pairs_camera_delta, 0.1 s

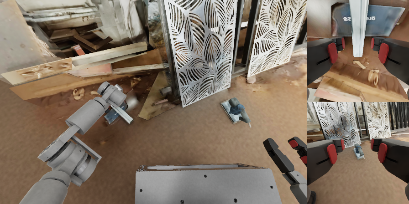R 620 193 605, -4 -74 67, 100 -3 3, 106. L -313 17 969, -23 17 96, -70 66 -28, 106. Camera 941, 2 -35 -94

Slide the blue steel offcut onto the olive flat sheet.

R: position x=+0 y=+0 z=+0 | L: position x=+3 y=+1 z=+0 rotation rx=+0.0 ry=+0.4 rz=+0.9 grip=-1
